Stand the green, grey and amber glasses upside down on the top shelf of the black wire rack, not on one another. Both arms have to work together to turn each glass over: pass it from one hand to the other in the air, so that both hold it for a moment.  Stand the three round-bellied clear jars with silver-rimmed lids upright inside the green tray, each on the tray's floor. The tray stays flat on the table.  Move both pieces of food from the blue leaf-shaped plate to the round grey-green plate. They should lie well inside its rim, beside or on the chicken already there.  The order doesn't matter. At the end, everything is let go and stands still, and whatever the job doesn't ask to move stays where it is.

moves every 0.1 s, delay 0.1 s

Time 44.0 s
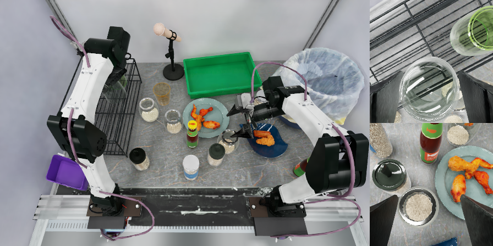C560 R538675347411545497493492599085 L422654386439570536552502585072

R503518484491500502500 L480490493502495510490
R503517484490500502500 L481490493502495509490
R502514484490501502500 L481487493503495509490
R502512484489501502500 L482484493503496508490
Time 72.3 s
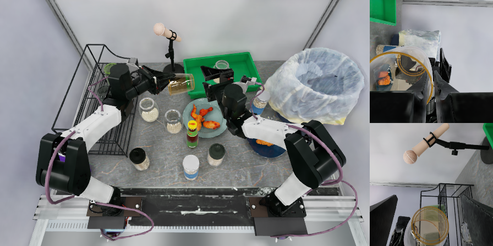C560 R517653393480502598511599500087 L487645387572513568510401508007

R503488487501504507500 L499479497507499496495
R505490488500505507500 L499480496506499496495
R505490488500505507500 L499481496506499496495
R504490488500504506500 L499481496506499496495
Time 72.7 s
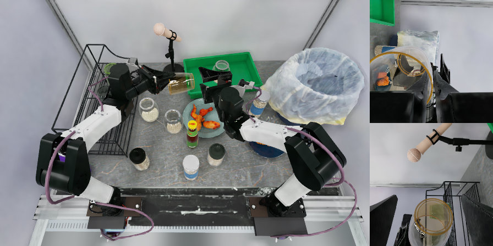C560 R515652390482502598505600499087 L487644387572512569509401508007

R506493490500503504500 L499481497506498496495
R508495493500503503500 L499481497506498496495
R509496495500503502500 L499481496506499496495
R508496495 L499481496506499497495
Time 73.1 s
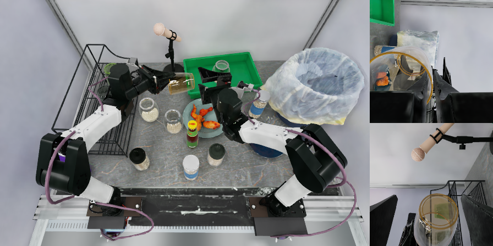C560 R514651389484501599502600499087 L487644387572512569509401508007

R507496495 L499481496507499497495
R507496495 L498481496507499497495
R507496495 L499481496507499497495
R507496495 L499481496506499497495
R507496495 L498481497506499497495
R507496495 L498481497506499497495
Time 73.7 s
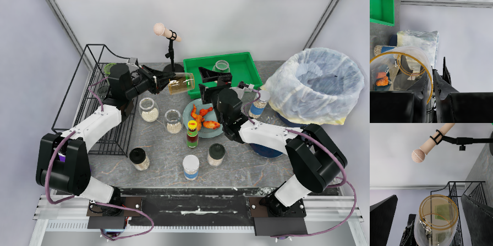C560 R515651389484501599501600499087 L487644387572512569509401508007

R506496495 L498481497507499497495
R504497497 L498481497507498497495
R502500499 L499481497507499497495
R500503500 L498481497506499497495
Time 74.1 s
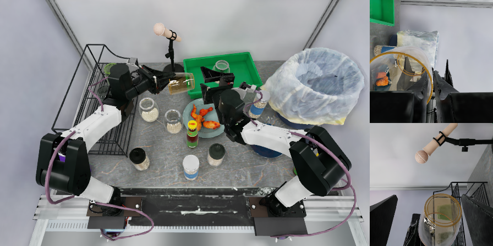C560 R516649388485500599500600500087 L487644387572512569509401508007

R500503500 L499481496506499496495
R500503500 L499481496506499496495
R500503500 L498481497507499497495
R500503500 L498481497507499497495
R500503500 L498481497507498497495
R500503500 L498481497507499497495
R500503500 L498481497506499497495
R500503500 L499481496507499497495
R500502500 L499481497506499497495
L498481497507498497495
L498481497506498497495
L498481497506499497495
L499481496507499497495
L499481496507499497495
L498481497506499497495
L499481496506499497495
L499481496506499497495
L498481497506498497495
L498481497507499497495
L498481496507499497495
L499481496506499497495
L498481497506499497495
L498481497506499497495
L498481497507499497495
L499481497507499497495
L499481497506499497495
L498481497506499497495
R498502499499499499500 L500481496506499497495
R496504498 L502481494506500497495
R494506497498498498500 L504481493506500497495
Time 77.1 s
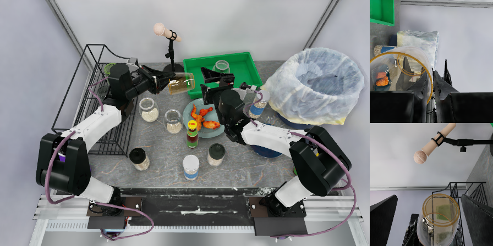C560 R516650388486501599501600499087 L487644387572512569509401508007

R493507495498498498500 L505481492506500497495
R492509495497498498500 L505481492506500497495
R492509495497498497500 L504481493506500496495
R494508496497498498500 L502482494506500497495
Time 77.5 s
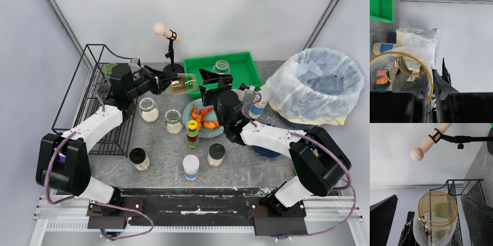C560 R515651387484503599502600498087 L489644385573512567509401508007

R494506496498498498500 L503483494506500497495
R493503496 L504483492506501497495
R491502494500497500500 L506483491506501496495
R490501494 L507483491506501496495
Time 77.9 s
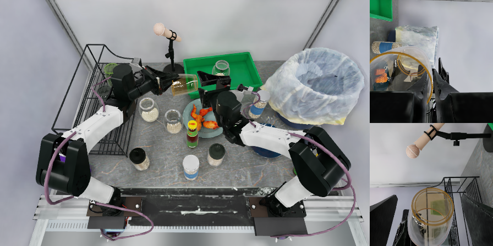C560 R513653386483505598504600496087 L491644384574512566509401508007

R490500494500497500500 L507482491506501496495
R490500494 L506481491506501496495
R490500494 L506480491506501496495
R490500494500497500500 L506481491506501496495
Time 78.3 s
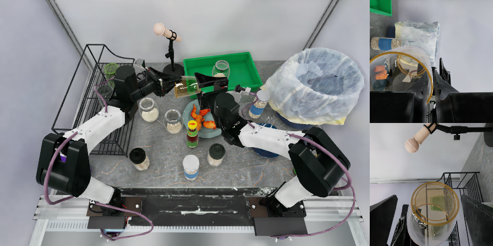C560 R510653384480505598504600496087 L493645383576512564509401508007

R491500495 L506481491506501496495
R492500495 L506481491506501496495
R492500496500498500500 L504481492506501496495
R494500497 L502481494506500496495
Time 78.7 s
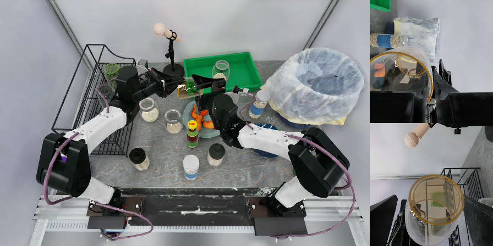C560 R508653382478505597504600496087 L496645381577512562509401508007

R497500499 L500481495506499496495
L499481496506499496495
L499481496506499496495
R498500500500499500460 L499481496506499496495
R498500500500500500460 L499481496506499496495
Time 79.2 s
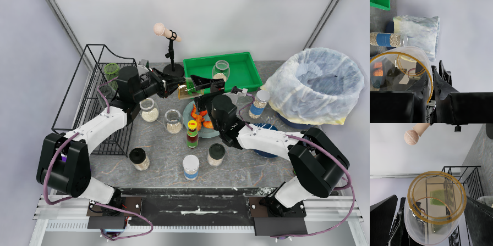C560 R507653382477505597504600496082 L496644381578512562509401507007

R498498500501499501460 L499482496506499497495
R498497500501499501460 L499483496506499497495
R498498500501499501460 L499483496506499497495
R498497500501499501460 L499483496506499497495
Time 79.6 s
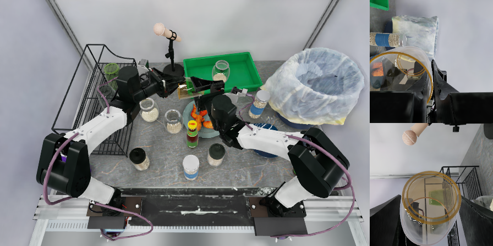C560 R507653382478506597504600495075 L496644381578511562509401507007

R498498500 L499483496506499497495
R498497500 L499483496506499497495
R498497500 L499483496506499497495
R499497501 L500484497505500497495
R500498501 L500485498505500497495
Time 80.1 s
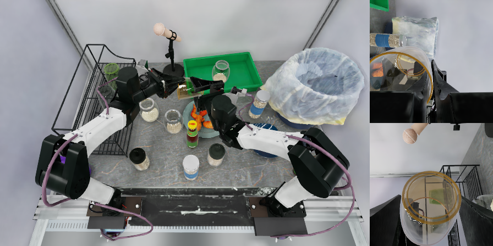C560 R507653381477505597504600495075 L496644380577511563508401507007

L501485499505500497495
R500499502 L501485499505500497495
R501499502 L501485499505500497495
R500499502 L501485499505500497495
R500499502 L501485498505501497495
R500499502 L501486498505501497495
L501486499505501497495
L501486499505500497495
L501486499505500497495
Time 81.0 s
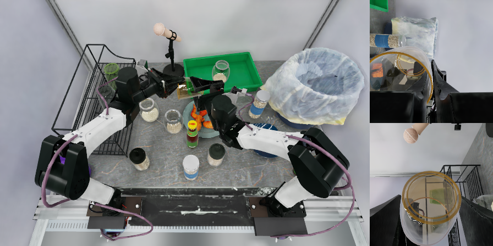C560 R507653381477505597504600496075 L496643380577510563508401507007

L501487499505500497495
L501487499504500498495
L501486499504501498495
L501487499504501498495
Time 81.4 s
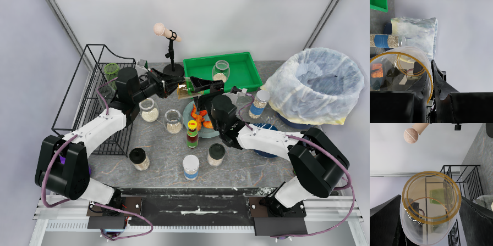C560 R507653381477505597504600496075 L496643380577510563508401506007

L501487499504501498495
L501487499504500498495
L501487499504500498495
L501487499504500498495
L501487499504501498495
L501487499504501498495
L501487499504501498495
L501488499504501498540
L501487499504501498540
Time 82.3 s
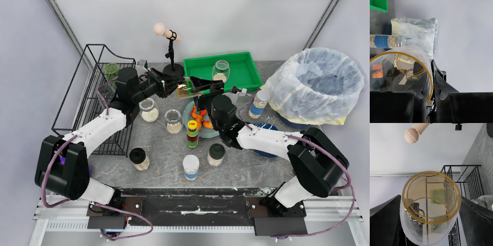C560 R507653381477504597504600496075 L496643380577509564508400506009

L501490499503501498536
R501495499 L500501500499501500505
R501496499 L501504501
R501496499 L501505501
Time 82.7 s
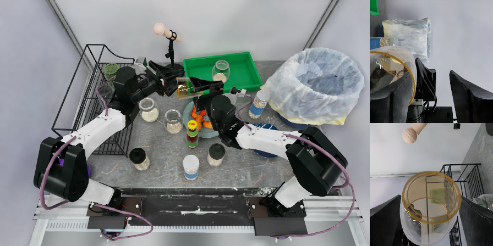C560 R506654382476505597502600495075 L496639380577504564505400500048

R501496499 L501505501
R502496499 L501505501
R509496504501502498490 L494506506498499501500
R515495509502504498490 L487506510497497501500
R524495514502507498490 L477506517497494501500
R534495520502510498490 L468506522497491501500
R523493515505505495490 L459503523497493504500
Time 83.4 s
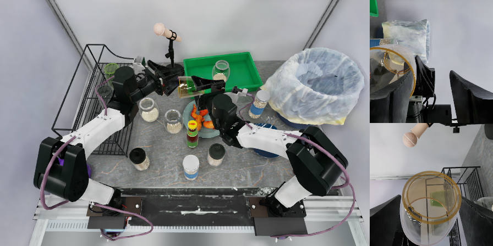C560 R509654384479506598503600495075 L493638381575503566504400500048

R507490507508499492490 L455500520496497506500
R494488499510495491490 L462501514495500507500
R481483493513491490490 L463504508493503509500
R474478490515489490490 L465510503489504511500
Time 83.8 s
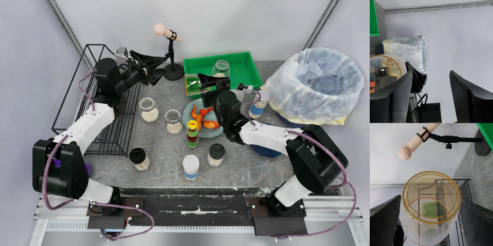C560 R514657388482507598511599495075 L480631388571500571504400495048

R469474488517489491490 L464511502488505512500
R464470487518488491490 L461509501488504513500
R462465487519488491490 L461511499487505513500
R465462488519488492490 L464514498486505512500
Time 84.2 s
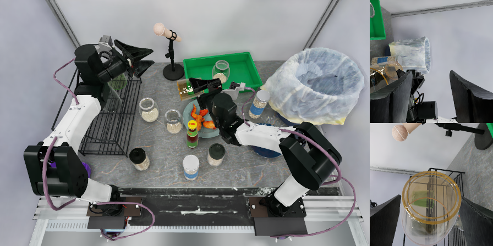C560 R506658385473504596524597503075 L468623390571504570513401493048

R465460487520488492490 L463516499485505512500
R464461487520488492490 L462520500483505512500
R464464487519489492490 L463525502482504511500
R462464486519488491490 L461526501481504510500
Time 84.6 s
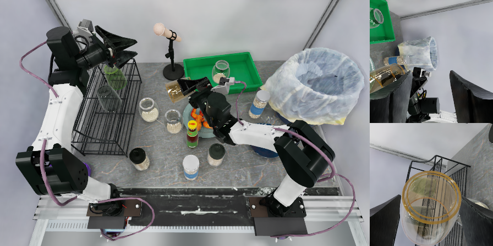C560 R496655383462498593534593516075 L457613390571510569524404489048

R462464485519488491490 L460525498482504509500
R464464485519489492490 L462523497483504508500
R464465485518489491490 L461521496484503506500
R464467484518488490490 L461520494484503504500
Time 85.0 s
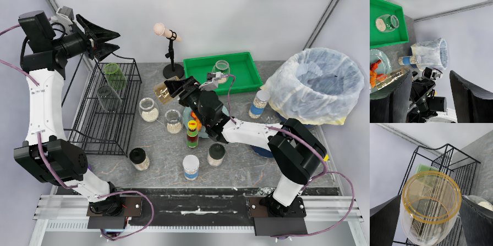C560 R485651381452493587542586529075 L444608392569518570535407489048

R465468485517489490490 L462520494484503503500
R462470483518488488490 L474526494484503500500
R458473481518487486490 L488532493483504497500
R466478483515489489490 L498535493483504495500
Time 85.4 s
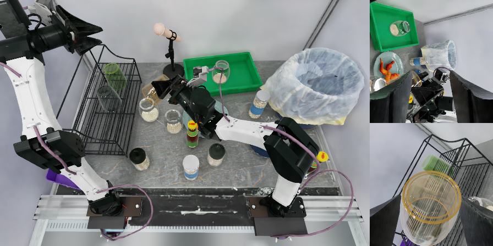C560 R474646378442490581547577544075 L433605392566523571543410489048

R464479482516488488490 L499531495484504495500
R463480481517487487490 L499529497486503495500
R470480485515490490490 L499527498486503495500
R466481482516488489490 L499526499487502495500
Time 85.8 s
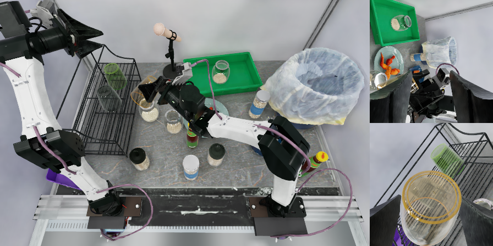C560 R463644375432491573551565556075 L433606391567525570543410491048

R463483479517488488490 L499526499487502495500
R469483484516490491490 L498526500487502495500
R465485481517489490490 L498526500487502495500
R463487479517488488490 L498526500487502495500
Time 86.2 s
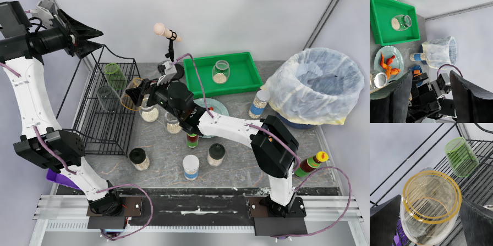C560 R453643371424493564552553567075 L434606391567525570543410492048

R470484483516490491490 L499526500487502495500
R466484480517488490490 L498526500487502495500
R465487478517487489490 L499524499488502495500
R470485483515490491490 L499522498489502496500
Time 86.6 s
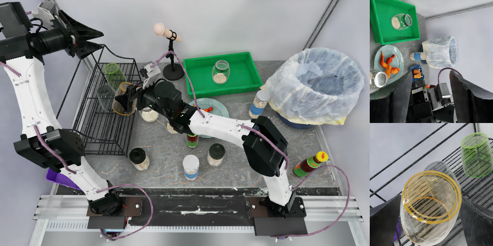C560 R443644367417497555550539577075 L433607391568526569542410493048

R467488481516488490490 L499520498489502496500
R465491478517487488490 L499520498489502496500
R472488483516489491490 L499520498489502496500
R469490481517488490490 L499519498490502496500
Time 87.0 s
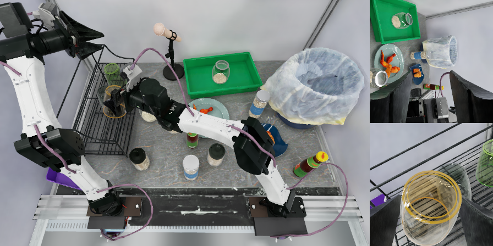C560 R432645364411501546545525586075 L433608391568527568542410494048

R469492479517487488490 L499517497490502496500
R474488484515490492490 L499516497491501496500
R475490482515489491490 L499516497491501496500
R479494481514489490490 L499516498491501496500
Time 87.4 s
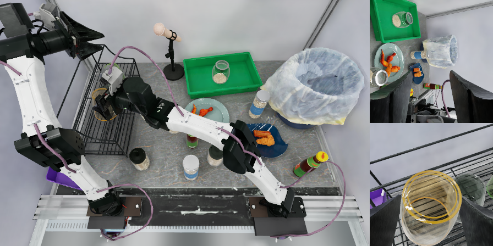C560 R423646361408507537538510592075 L433609391568527568542410494048

R477491484515489491490 L499517498491501496500
R484497486512491493490 L499517498491501496500
R492503487509493494490 L499517498491501496500
R498507489507495495490 L499517498491501496500
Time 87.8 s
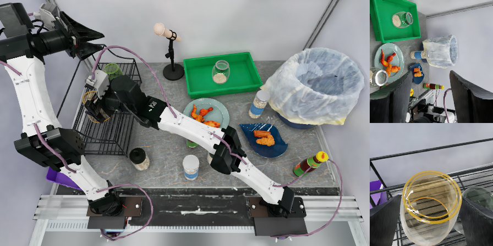C560 R416647358406512531531498595075 L433609391568527568542410494048

R498501492506496498490 L499517498491501496500
R497499494506496500490 L499516498491501496500
R496497493506496501490 L499513498492501496500
R495498493506496502490 L499510499494501497500
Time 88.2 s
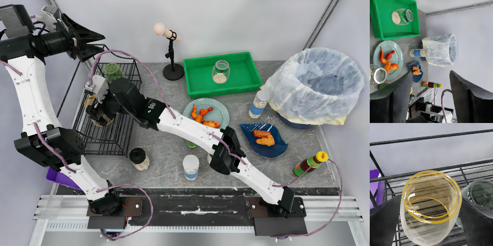C560 R416651357406517529528495596075 L434610391569528567541409497048

R495499493505496502490 L499508499495500498500
R495493494505497503490 L499507499496500499500
R495483494506497505490 L498506499497500499500
R495481494506497506490 L498506499497500499500
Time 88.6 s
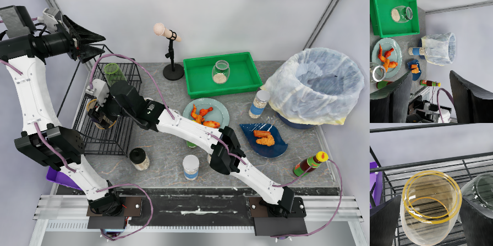C560 R416656357406521528527495596075 L434611390569529566540408498048

R495481494506497506490 L498506500497500499500
R495481494506497506490 L499506500497500499500
R495481494506497506490 L499506500497500499500
R495481494505497506490 L498506500497500499500
R495481494505497506490 L498505500497500499500
R495481494505498506490 L499506500497500499500
R495481494505498506490 L499505500497500499500
R495481495505498506490 L498505500
R495481495505498506490 L498505500
R495481495505498506490 L498505500
R495480494505498506490 L498505500
R495481495505498506490 L498505500
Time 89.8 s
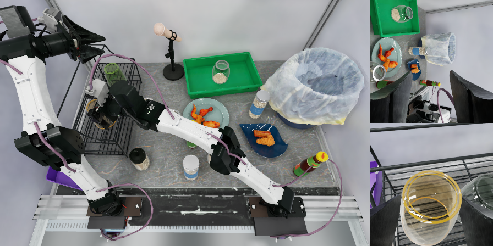C560 R416656357406521527526494596075 L434612390569529566540408499048

R496481495505498506490 L499504500
R496482496505498506490 L499503499
R497483496505498505490 L500502499
R498483496504498505490 L500502499
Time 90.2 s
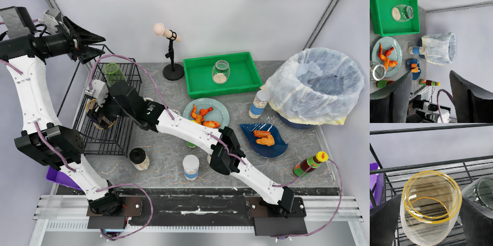C560 R416655357406520527526493596075 L433612391570530565539408500048

R498483496504498505490 L500502499
R498483496504498505490 L500502499
R498481496504498505490 L499502499
R498480496504499505490 L500502499
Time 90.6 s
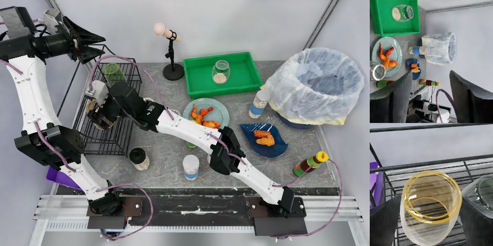C560 R415656357406520527526493596075 L433612391570530565539408500048

R498479496504499505490
R498479496504499505490
R498479496504499505490
R498479496504499505490
R498479497504499505490
R498480497504499505490
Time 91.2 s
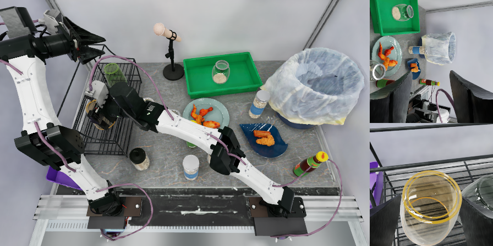C560 R415656356406520527526493596075 L433612390570530565539408501048

R499480498504499505490
R500481499503499505490
R500482499503499504490
R501484499502499504490
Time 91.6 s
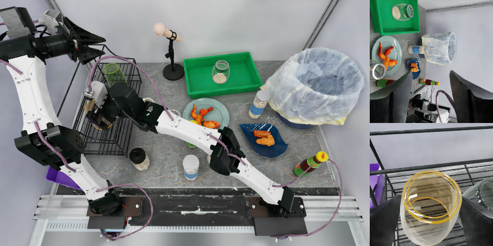C560 R415655356405518526525492596075 L433613390570530565539408501048

R501484499502499504490
R501485499502499504490
R501485499502499503490
R501486499502499503490
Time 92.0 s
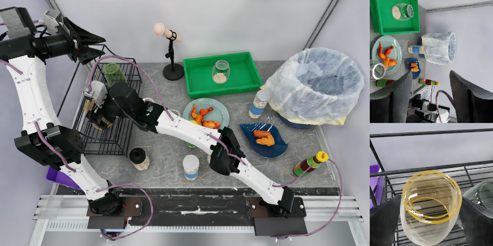C560 R414655356405517526525492596075 L433613390570530565539408501048

R502486499502499503490
R501496496502499504490
R502505494502499505490
R503513493502499505490
